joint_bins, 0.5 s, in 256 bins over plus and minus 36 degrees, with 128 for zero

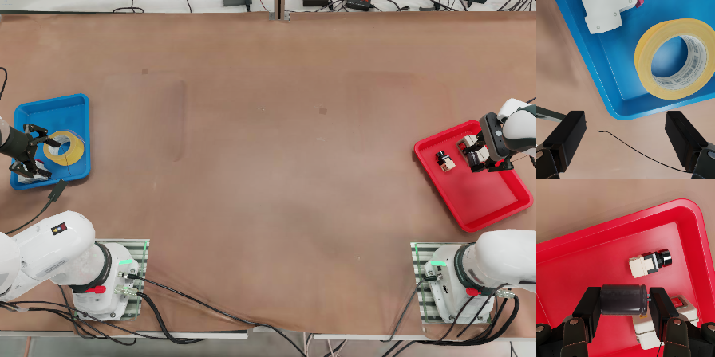R joints -4 -25 -13 -168 3 143 -114, 308 -583 123, -1 15 -99, 100 10 0, 47. L joints 34 -10 0 -158 -15 143 -39, 316 712 112, 3 -14 -99, 99 -10 4, 83. Camera -51 21 1033, 31 2 -95, 0 -100 -2

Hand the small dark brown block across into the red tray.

90 142 108 128 85 150 102 21 143 164 147 150 152 155 95 255
